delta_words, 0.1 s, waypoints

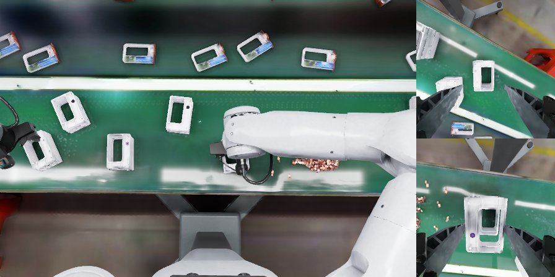R 75 922 135, -1 100 0, -100 -1 -9, 63. L -477 865 144, 0 100 0, -88 0 -47, 81. Camera 1000, 0 98 18, 100 0 0

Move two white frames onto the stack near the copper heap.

R down 2 near 2 cw 1 close 11 L right 0 tipaway 0 open 1
